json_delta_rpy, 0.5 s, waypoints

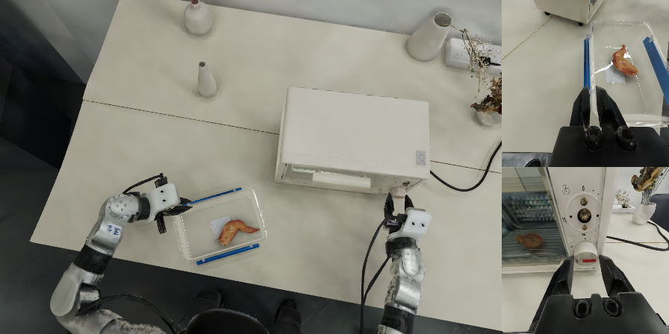R 398 -305 78, 96 9 -27, 8 -100 -3, 33. L 288 169 61, 33 -69 -64, -88 -47 4, 7. Camera 157 -8 928, 28 6 -96, 20 -98 0

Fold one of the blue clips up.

{"right": {"position": {"x": -34.0, "y": 4.9, "z": -1.2}, "rotation": {"roll": -1.2, "pitch": -0.7, "yaw": 2.6}, "grip": 0.68}, "left": {"position": {"x": 2.2, "y": -16.5, "z": -0.6}, "rotation": {"roll": 0.2, "pitch": -0.3, "yaw": -7.4}, "grip": 0.00}}
